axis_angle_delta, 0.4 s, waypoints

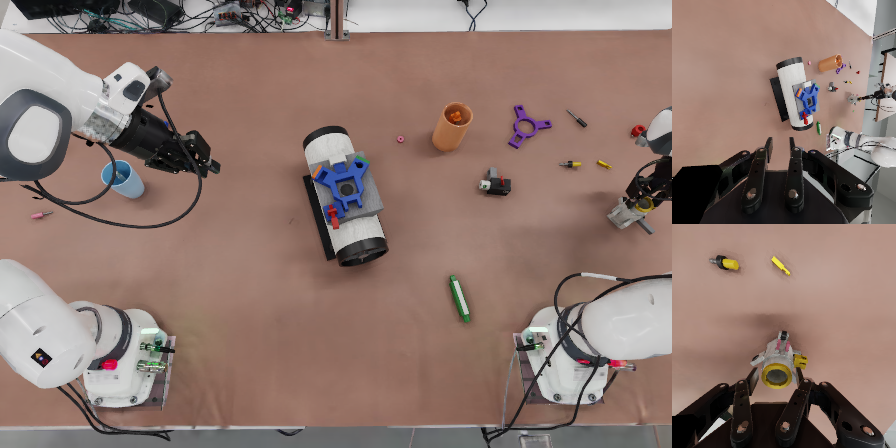R 316 -769 99, -28 -1 -96, 7 -100 -1, 60. L 276 255 372, 0 -53 -85, 1 -85 53, 27. Camera -87 14 1038, 35 0 -94, -1 -100 0

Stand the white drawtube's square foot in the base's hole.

right position: -0.2 0.1 -0.3; rotation: -0.03 -1.00 -0.08 1.0; gripper: 6.0
left position: 0.0 0.0 0.0; rotation: 0.10 -0.97 0.21 0.2; gripper: 2.7
